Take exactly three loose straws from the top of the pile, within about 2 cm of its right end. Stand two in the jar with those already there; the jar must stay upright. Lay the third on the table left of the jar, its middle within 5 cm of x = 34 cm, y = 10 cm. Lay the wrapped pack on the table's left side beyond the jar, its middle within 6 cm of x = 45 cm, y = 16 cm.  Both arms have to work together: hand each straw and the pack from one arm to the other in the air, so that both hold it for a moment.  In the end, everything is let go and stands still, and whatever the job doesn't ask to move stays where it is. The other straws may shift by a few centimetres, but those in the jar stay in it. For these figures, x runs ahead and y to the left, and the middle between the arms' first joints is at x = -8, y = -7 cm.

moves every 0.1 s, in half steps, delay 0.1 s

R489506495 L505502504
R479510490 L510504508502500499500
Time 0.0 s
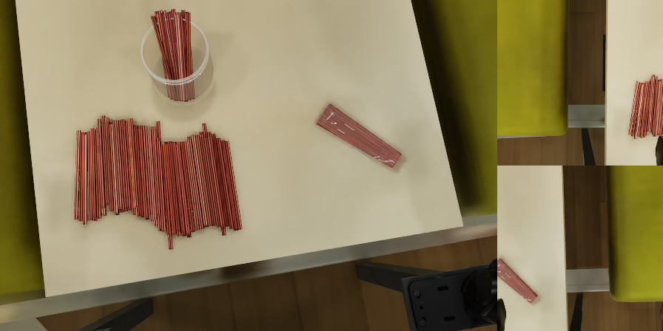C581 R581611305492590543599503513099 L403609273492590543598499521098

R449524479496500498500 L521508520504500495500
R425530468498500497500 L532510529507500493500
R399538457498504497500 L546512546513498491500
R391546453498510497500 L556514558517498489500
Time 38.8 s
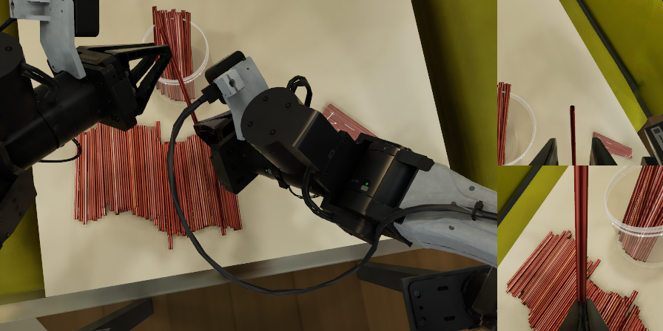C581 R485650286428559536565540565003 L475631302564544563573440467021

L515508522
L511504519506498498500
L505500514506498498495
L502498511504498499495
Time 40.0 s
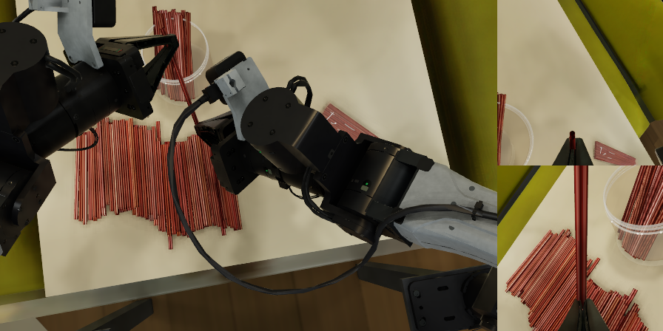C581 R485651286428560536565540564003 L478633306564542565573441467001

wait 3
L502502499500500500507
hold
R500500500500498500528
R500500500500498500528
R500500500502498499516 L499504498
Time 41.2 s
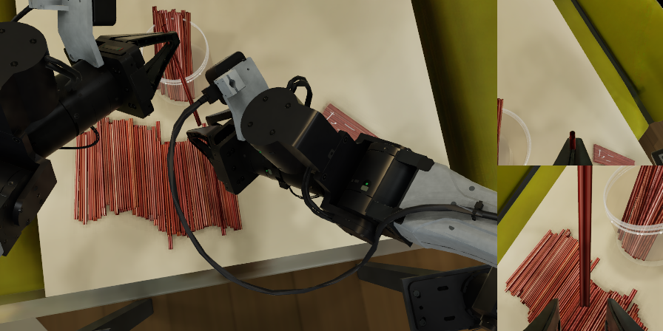C581 R485651286428560536565539565030 L478632306564541565573441465001

R508508490 L479514505486502500500
R534516482502498496540 L456522517474504498500
R555516477504496495540 L436522531464506497500
R589510481510494491522 L419520540455510494500
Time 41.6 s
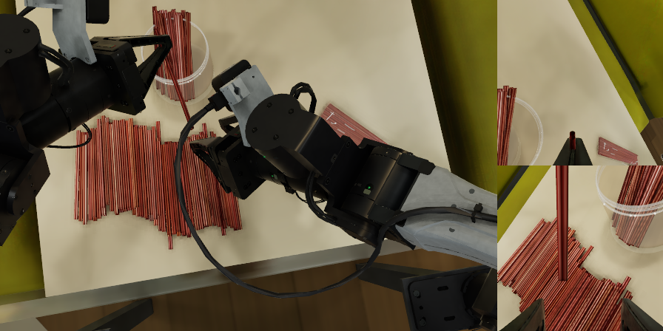C581 R489655284430563535566538565059 L474636308563546562573438472001

R612508487514490488500 L409524537447516493500
R634516491517486482500 L410538527438520491500
R646524491516482474500 L413550518434522489500
R649532484516478470500 L432568507436524488500
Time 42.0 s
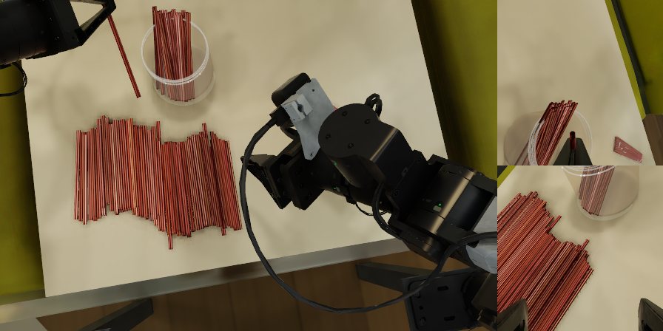C581 R511657283434565538567528569071 L454640322565560548571431490001

R651536480514476467500 L443578502438522486500
R651544473511472466500 L460592498445520486500
R650546469510470464500 L469596501451518488500
R637546463506468467500 L478588500458514487500
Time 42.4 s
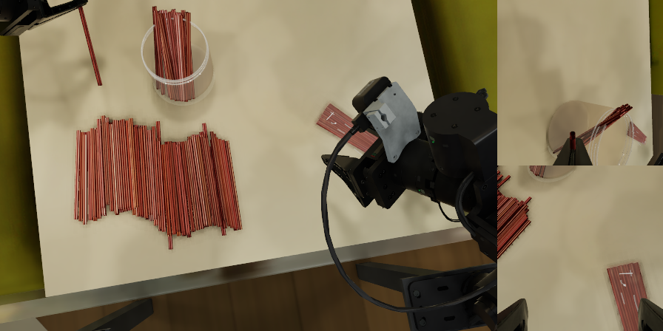C581 R537660285443570542568512572071 L445656328569568526569428505001

R618544457504466471500 L482576505465512487500
R579536456500466478500 L486548497475508488500
R546528457500468486500 L491526494481506489500
R511514463498470494500 L495504486486504490500
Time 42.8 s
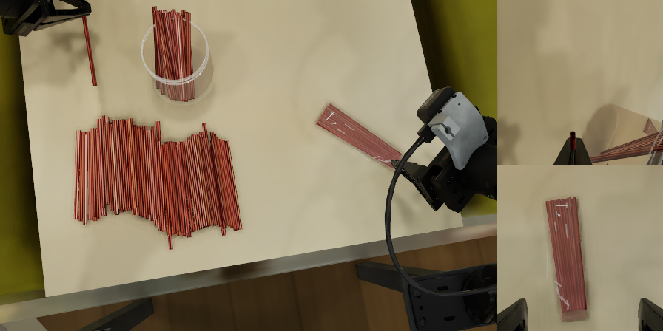C581 R555665284451576542566501576071 L442668332571569515568428512001

R498508472497478499500 L501492487492504491500
R493504478497486502500 L503490486493504490500
R492500484497492502500 L501490487493502490500
R492500488495494503500 L500490490494502492500
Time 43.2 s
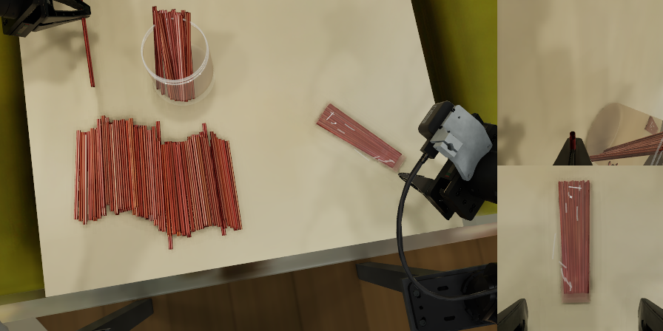C581 R556666281449577538558498582071 L442669332571569513568428512001

R492502488495496503500 L500492490494502492500
R494500492496498505500 L500494490496500493500
R496498493 L500498493497500495500
R498500497 L501498494
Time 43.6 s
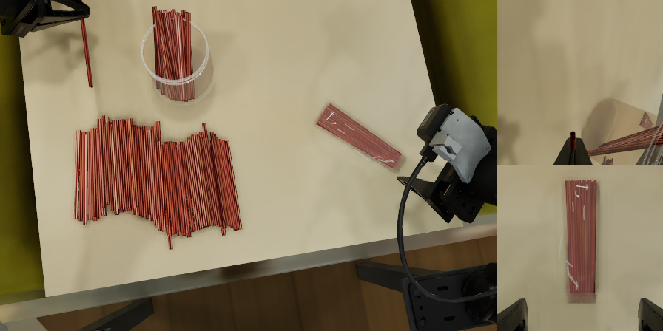C581 R555666280447577536556500583071 L442668331573567512566426513001

L502500496
hold
hold
hold
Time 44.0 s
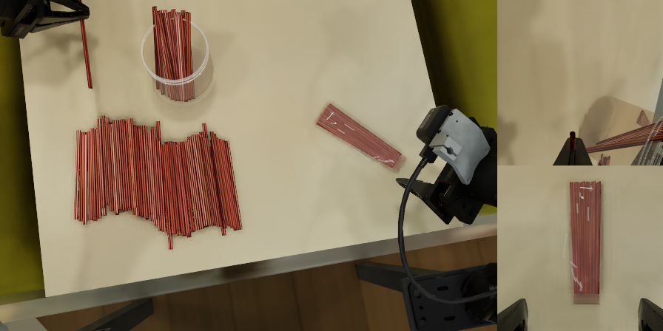C581 R555666279447577535556501583071 L442667330574567511565425513001

R499504503 L500506500
R496510505 L499508498
R491520511 L499518498
R486526519 L499524498
R481536525 L500534500
R482538534506506498500 L499542503
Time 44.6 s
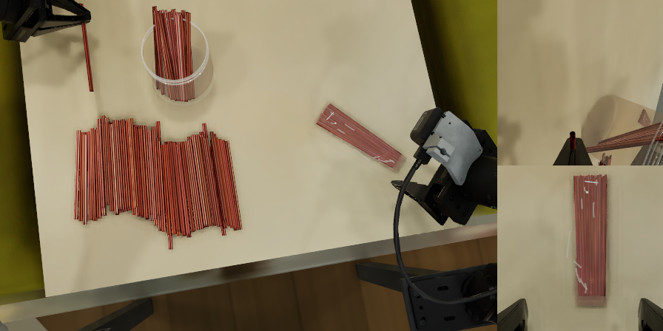C581 R553670279446577533555503583071 L442669330574567510565425514001

R484536537509508496500 L498548504
R489532541512508497500 L499552506
R492524539512508497500 L499544506
R494516538513508498500 L499538506
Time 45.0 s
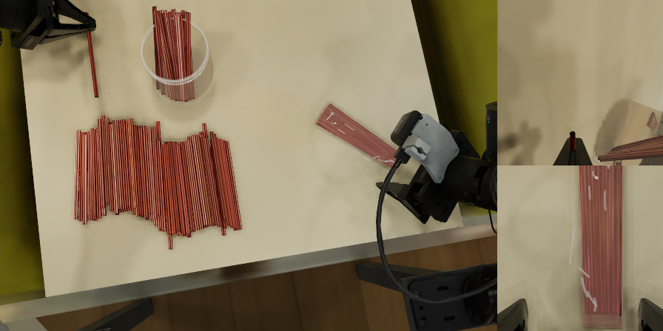C581 R551678280446579530555506583071 L442676329574567510565425515001

R495506532513506498500 L499528506
R497504528512506497500 L499522506
R501500523511504498500 L498514504
R501500519508504497500 L499512503
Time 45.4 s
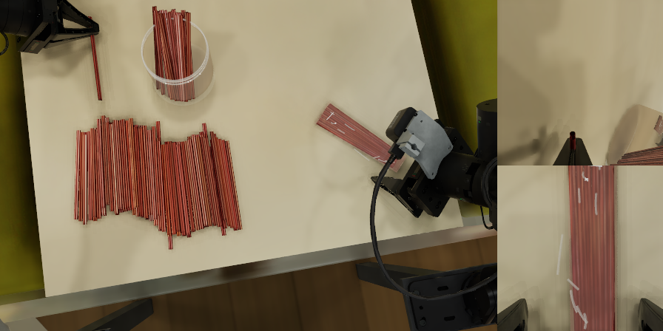C581 R550680282446577533556504583071 L442679330574567511565425514001

R503500515505504497500 L499510503
R502498513505504497500 L498510501
R503498512505504497500 L500510500
R503498512505504497500 L500508500
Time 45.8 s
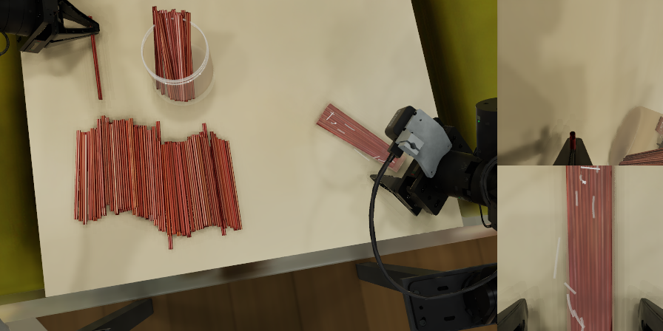C581 R550680283446577533556503583071 L442679330574567511565425514001

R502498511505504497500 L500504500
R501500509
R501500504
hold
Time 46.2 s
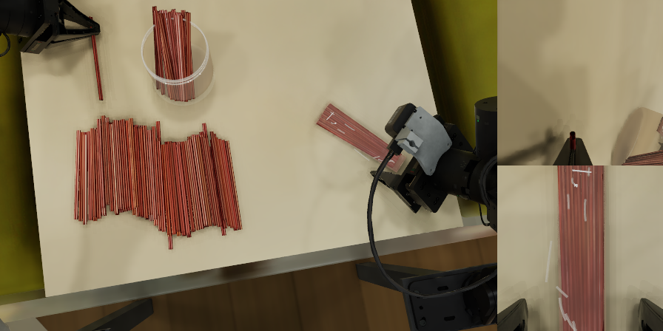C581 R550680284448577536557501582071 L442680330574567511565425513001

hold
hold
hold
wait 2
R500500500500498500495 L500502500500500500514
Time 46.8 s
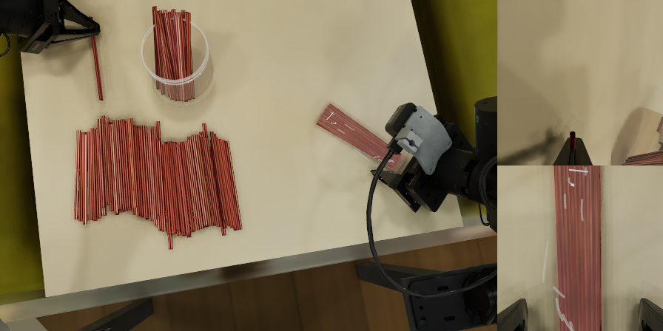C581 R550680284448577536558500582071 L442680330574567511565425513001

R500500500500498500495 L499502498500500500510
R500500500500498500492 L500502500500500500505
R500500500500500500492
R500500500500500500492
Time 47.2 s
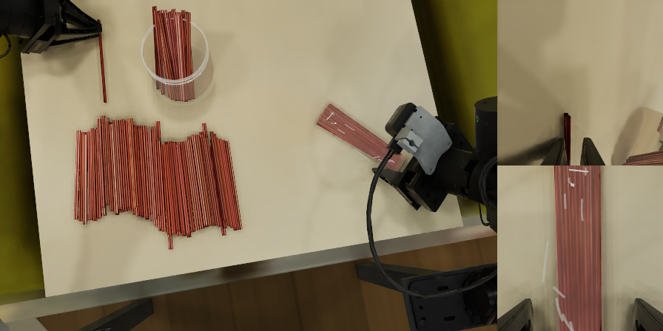C581 R550680284448577536558500582060 L442680330574567511565425514011

R500500500500500500492
R500500500500500500492
R500500500500500500492
R500500500500500500492
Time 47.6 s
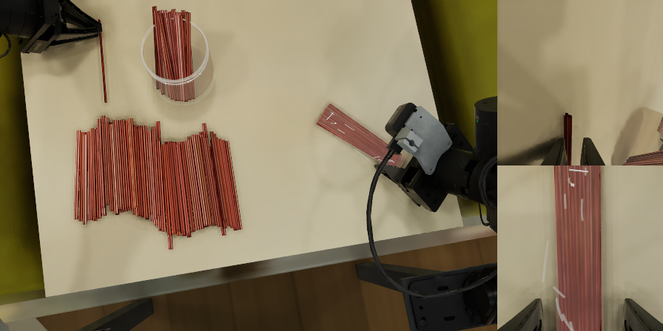C581 R550680284448577536558500582050 L442680330574567511565425514011

R500500500500500500492
R500498500500500500492
R500500500500500500492
R500500500500500500492
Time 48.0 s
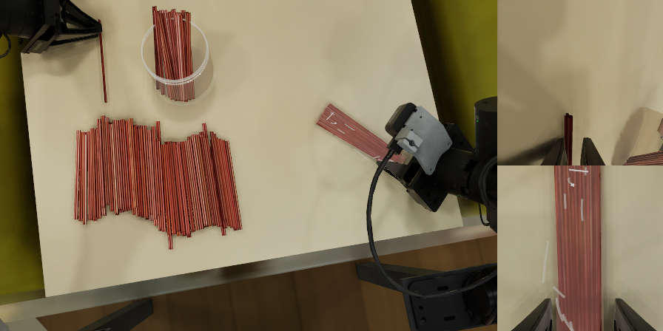C581 R550680284448577536558500582037 L442681330574567511565425514011

R500500500500500500492
R500500500500500500492
R500500500500500500492
R500500500500500500492
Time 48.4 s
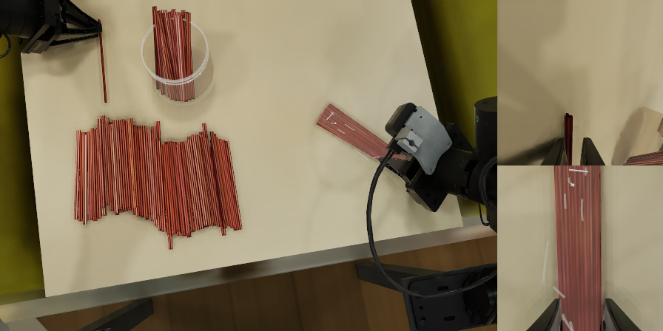C581 R550680284448577536558500582026 L442681330574567511565425514011

R500500500500500500492
R500500500500500500492
R500500500500500500495
R500500500500500500495
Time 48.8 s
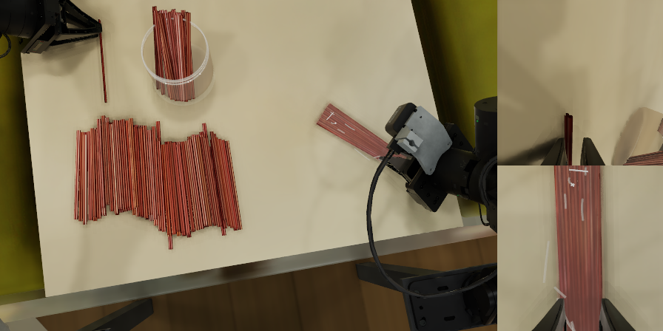C581 R550680284448577536558500582024 L442681330574567511565425514011

R500490500500500500506 L496492501
R500482500 L490488500
R492460503500496500500 L479474497
R487438509500494500500 L467464494
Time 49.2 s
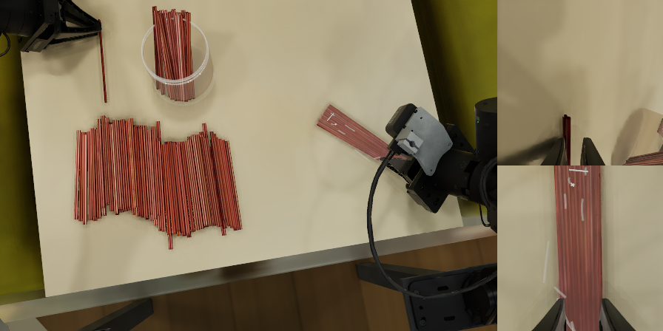C581 R550679284448578536558501582024 L442680330574567511565425513011

R462416523501482502500 L464448486504506499500
R444408528498470501500 L470436477508514502500
R415410538496454501500 L497418463525530505500
R395414542494442499500 L520402455538544506500
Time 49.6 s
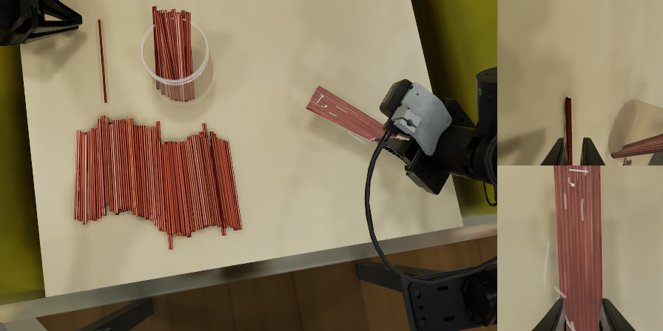C581 R544666290445577533550499587024 L436674330574567512566425509011

R383416545494434499500 L542380445554560509500
R380414545496430501500 L557362442568570512500
R391422535496434501500 L577366436576578512540
R401430526494438502500 L587380432577580513540
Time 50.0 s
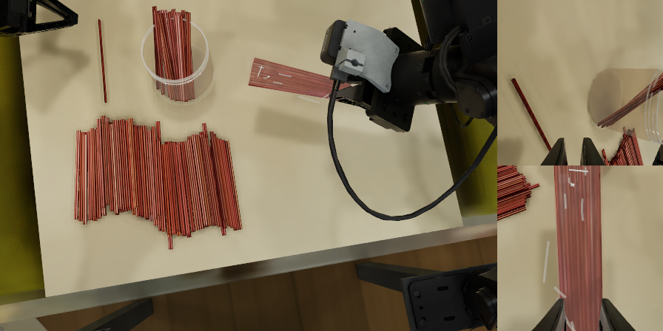C581 R522651304437577513517497599024 L442658324574567509566432467029

R430452504490452500500 L601406427575580515535
R454466493490462500500 L609424426575578515514
R482486476489476498500 L622440427577578513508
R494494473490484500500 L629446434581576513500
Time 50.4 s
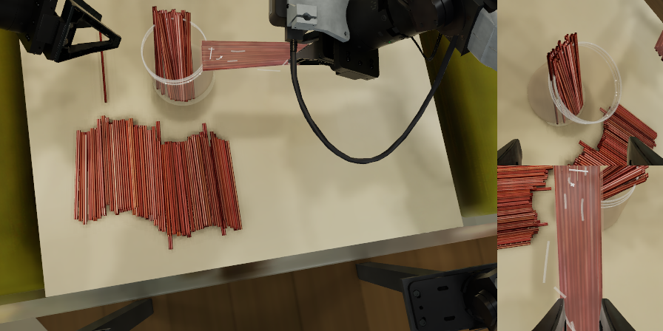C581 R512644308436577501498497600024 L461646313573568502546453425064

R498498475490490500500 L622452444580570511500
R496496483491494501500 L610454452576562509500
R494496487492494503500 L576460470562546506500
R492494488494496502500 L549468484548532506500
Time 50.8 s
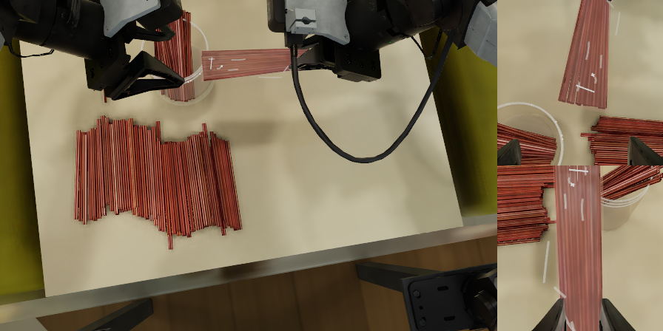C581 R513644307437578498495499600024 L479642304571570499519479404064

R493496490495496503500 L523476494532518505500
R496496493 L503482498521508503500
R498498497 L498480497516504502500
L497480495513502501500
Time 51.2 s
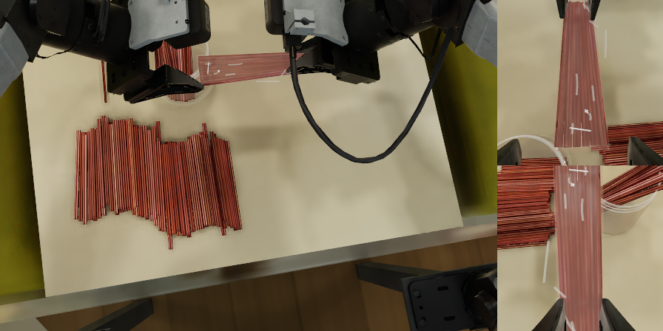C581 R512644305436577495493501600024 L484641304570572501510492401064

L497478492510502500500
L497478492510502500500
L498480494509502499500
L499488496
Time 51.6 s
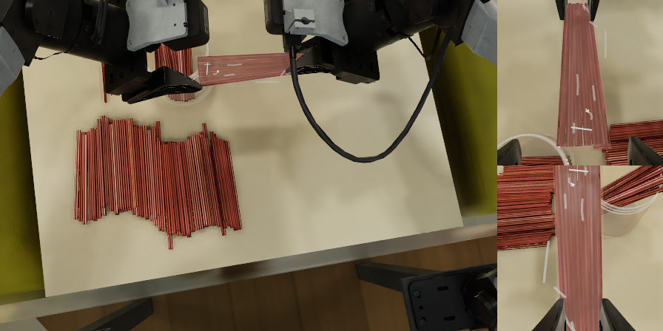C581 R512644305436577494493502600024 L483639304570572503509495401064

hold
hold
hold
hold
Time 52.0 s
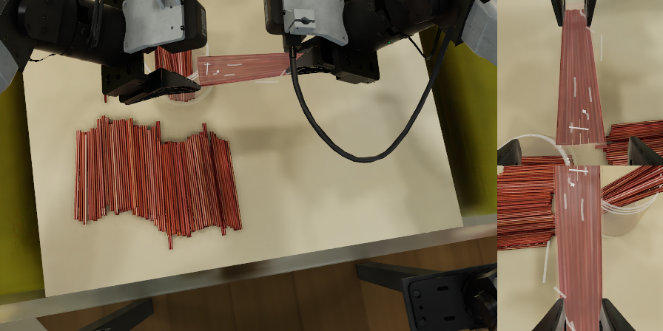C581 R512644305436577494493502600024 L483638303570571504509498400064

hold
L504506499
L509510499
L519520499
L526526499
L530532501
L532534505
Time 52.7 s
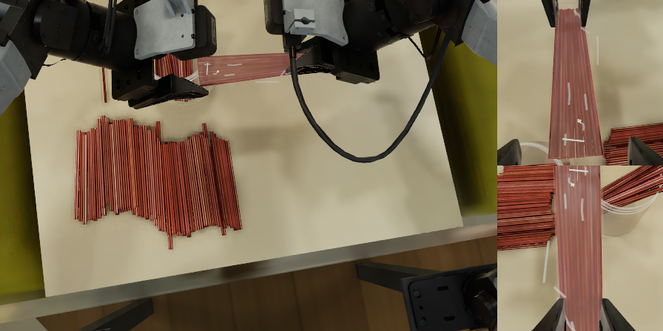C581 R512644305436577494493502600024 L486641302570571503507498400064

L524528508
L519522511
L509516510497494499495
L506514508496494501495
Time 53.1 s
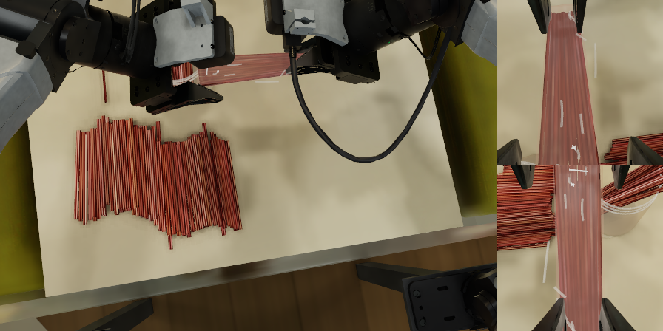C581 R512644305436577494493502600024 L490644302570571504507499400064

L503514505494496502492
L503512505494496502492
L502512503494496502492
L502512503494496502492
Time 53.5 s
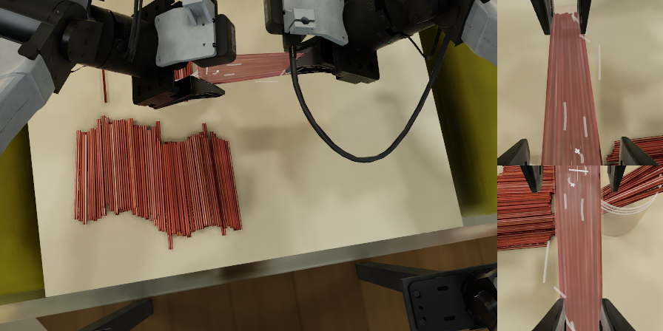C581 R512643305436577494493502600024 L490644302570571505507499400053

L502512503496498501492
L502510503496498501492
L501508504498500501492
L501502504500500500492
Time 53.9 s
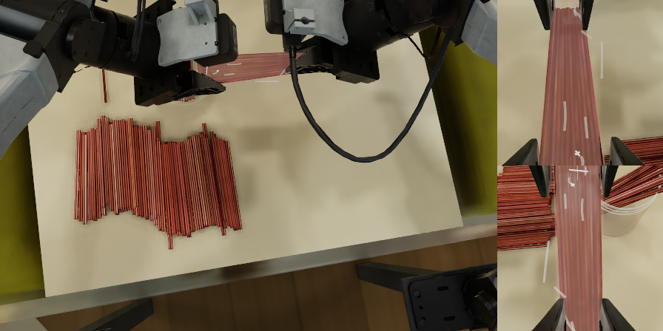C581 R512643305436577494493501600024 L490645303570572504509497400042

L501496502502500499492
L501494502502500499492
L501494502502500499492
L501494502502500499495
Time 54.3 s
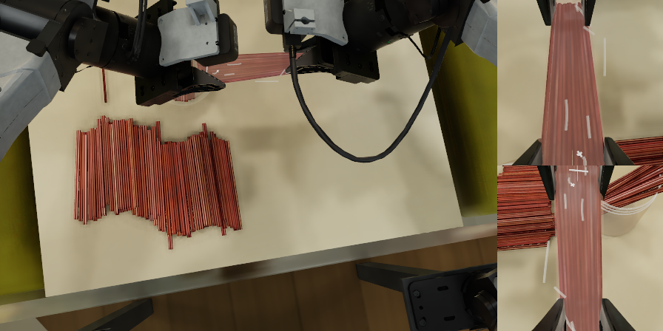C581 R512643305436577494493501600024 L490646303569572504509496400035

L501494502502500499495
L501494502502500499506
L501494502
R500500500499500498540 L501494502
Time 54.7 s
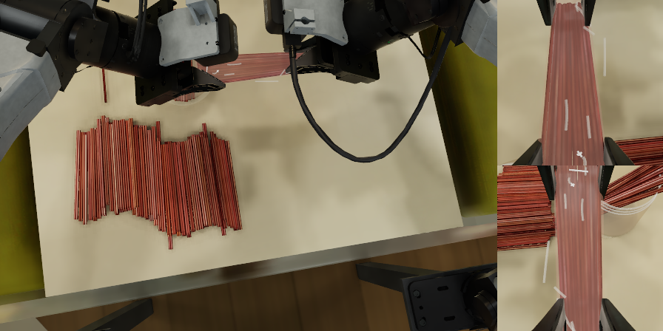C581 R512643305436577494493501600024 L490646303569572504509496400035

R500500500499500498540 L501494502
R502500499499500498526 L501494502
hold
hold
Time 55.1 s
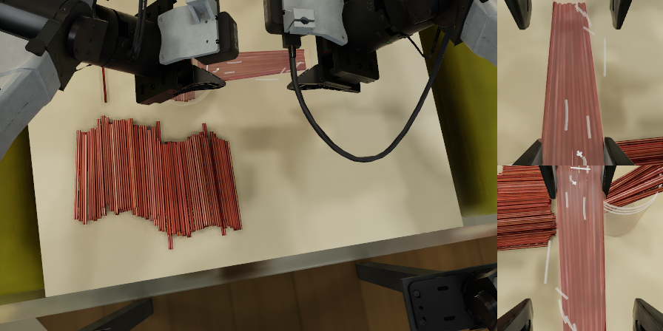C581 R512644305436577494493502600065 L490646303569572504509497400035

hold
hold
hold
R504492502 L488498503500496500500
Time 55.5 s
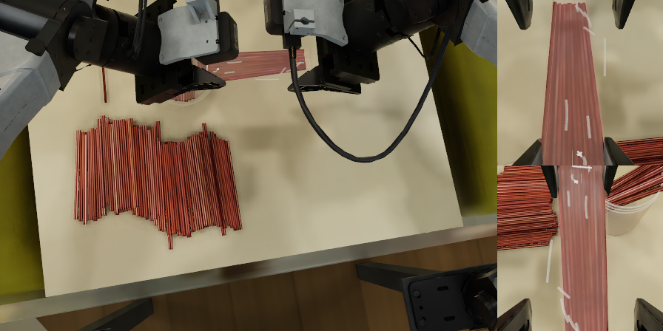C581 R512644305436577494493502600065 L490646303569572504509497400035

R508488504 L477498508500490500500
R521476505 L442498522500476500500
R532466505 L413500532500462500500
R549454508 L374498546500446500500
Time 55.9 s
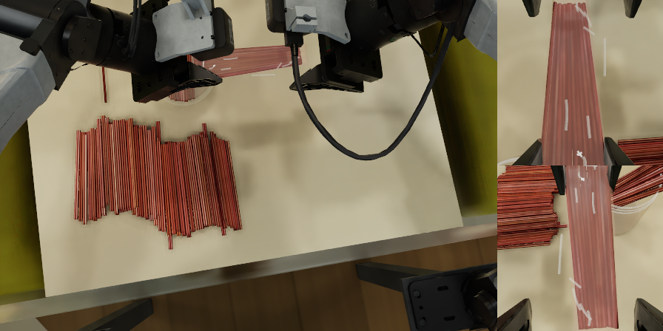C581 R513642305437577494493502600065 L487646305569572507514497401035

R559446506 L358496557501438502500
R558448500 L351496562504432502500
R553454493 L349500563502430503500
R537464487498494504500 L356514561502432503500
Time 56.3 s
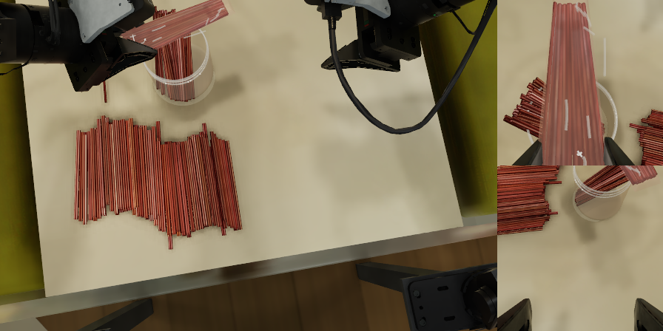C581 R522635310438578497496501600065 L465645313564571528544496410035

R525472483497494507500 L359524564502432503500
R510480483497494507500 L371552563502434503500
R503484486499494506500 L378572563502436503500
R497484488500496507500 L386594567502436503500
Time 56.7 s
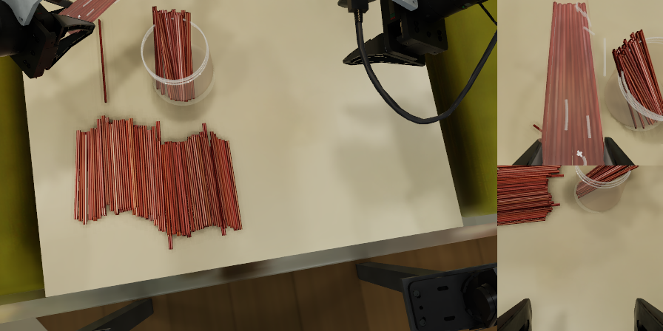C581 R527633309438579496495501600065 L445650321551572547571496430035

R496484491500496507500 L388612571501436504500
R496486491500498507500 L400618563501442504500
R494486492500498507500 L409608554502450503500
R497486495500498507500 L431584541505462504500
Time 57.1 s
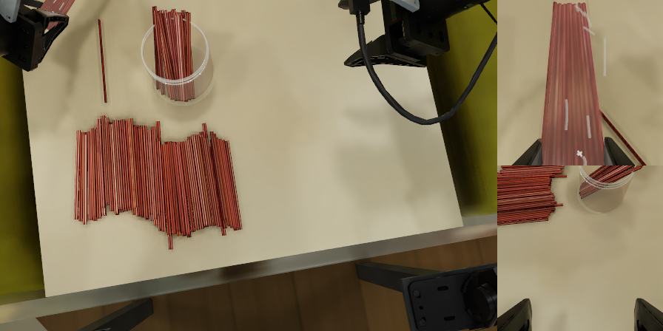C581 R527632309438578495494501600065 L431666329536573558587495452035

R498488494 L446570531506472506500
R501490497 L465558519505482504500
R501492497 L475554510503488505500
R502494499 L478546503502490503500
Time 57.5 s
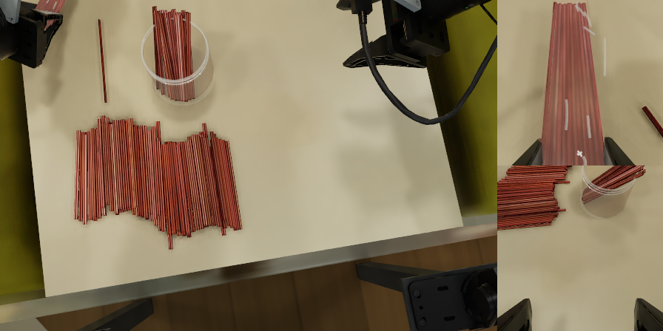C581 R526632308436576494493502600066 L426675334529572563592496462035

R500494500 L480540499501492504500
L481532496499492503500
L481528496498494504500
L481528493498494504500
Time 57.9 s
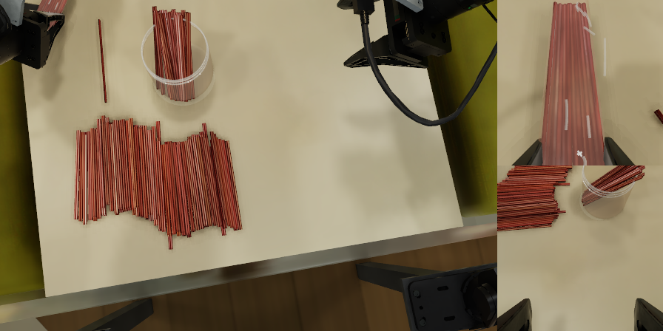C581 R526631308435576494493501600066 L425677335528571565593497463035

L482528491496494505500
L482528491495494503500
L482530491495494503500
L484528491495494503500
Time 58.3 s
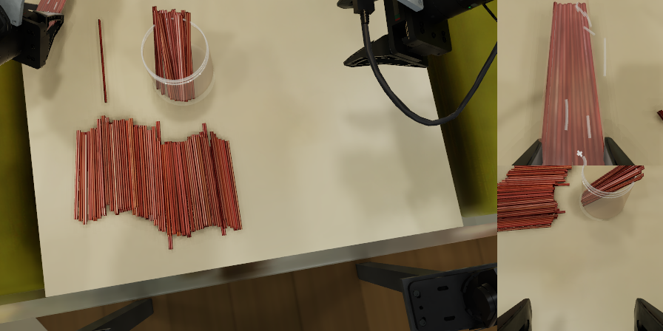C581 R526631308435576495493501600066 L425678335528571565593497463035

L491518494
L496506498
L499496503
L501496502
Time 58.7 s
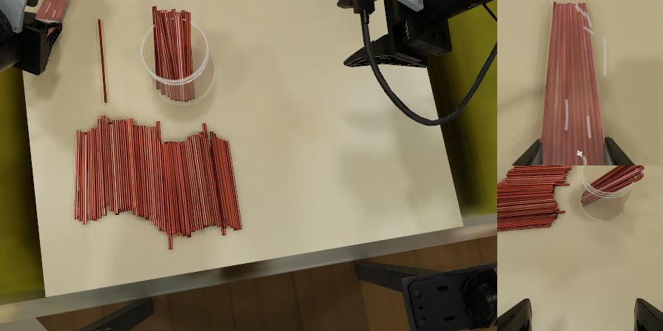C581 R526631308435576495493501600066 L423681334525573564594498466035

hold
hold
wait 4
L503498501500502500525
L502498499500502500525
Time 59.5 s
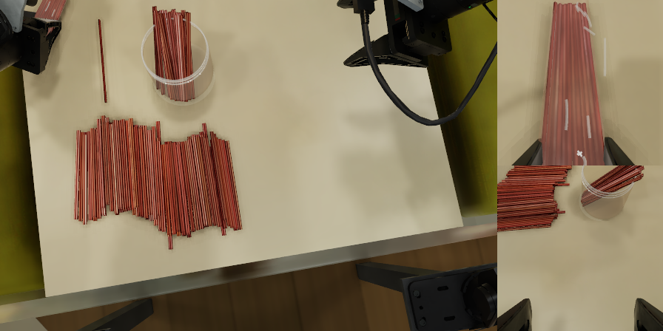C581 R526631308435576495493501600066 L423681334525573564594498466044

L500498500500502500515
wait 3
L501488497
L500478493
L496448483
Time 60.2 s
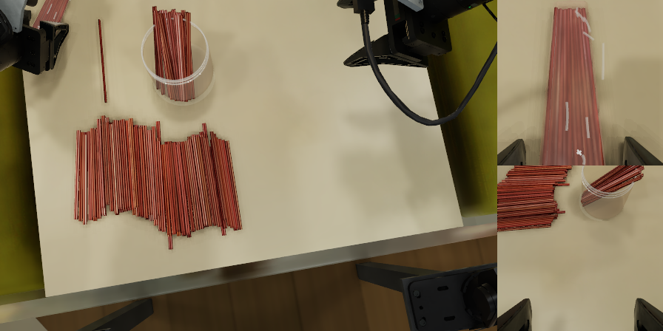C581 R526631308435576495493501600066 L423681334525573564594498466059

L492418477
L488394472
L487388470
L491414472
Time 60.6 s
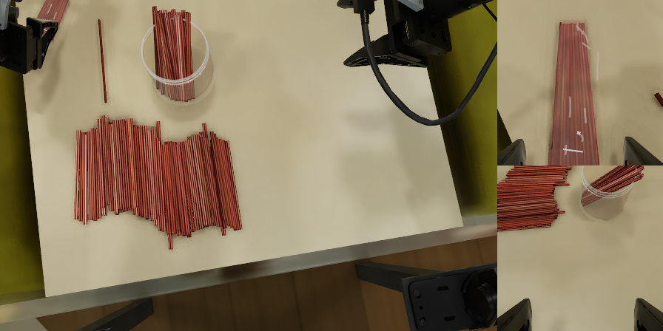C581 R526631308435576495493501600066 L421669330525572565594498466059

L495436479
L499460488
L501472494
L500474500
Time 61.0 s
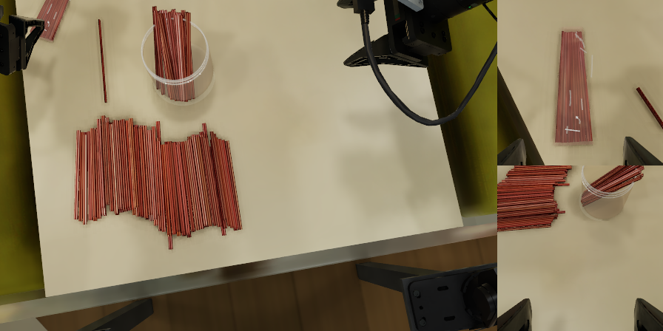C581 R526631308435576495493501600066 L421664327525574563594497466059

L498470504506502501500
L497470507507500500500
L497476507507500500500
L499490503
